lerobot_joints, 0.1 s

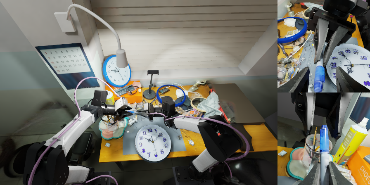R joints 24 95 42 40 -58 -29, 300 9 205, 11 99 -12, 95 -7 30, 9. L joints -16 83 59 -25 58 43, 292 55 238, 11 -92 -39, -99 -12 1, 33. Camera -66 27 822, 65 -4 -76, -6 -100 0
{"right_j1.pos": 24.5, "right_j2.pos": 94.8, "right_j3.pos": 41.8, "right_j4.pos": 39.6, "right_j5.pos": -58.2, "right_j6.pos": -29.2, "right_grip.pos": 10, "left_j1.pos": -15.6, "left_j2.pos": 82.8, "left_j3.pos": 59.1, "left_j4.pos": -24.8, "left_j5.pos": 58.5, "left_j6.pos": 43.1, "left_grip.pos": 37}

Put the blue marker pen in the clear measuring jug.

{"right_j1.pos": 24.5, "right_j2.pos": 94.8, "right_j3.pos": 41.8, "right_j4.pos": 39.6, "right_j5.pos": -58.2, "right_j6.pos": -29.2, "right_grip.pos": 5, "left_j1.pos": -16.5, "left_j2.pos": 83.6, "left_j3.pos": 57.9, "left_j4.pos": -21.8, "left_j5.pos": 55.8, "left_j6.pos": 41.6, "left_grip.pos": 38}
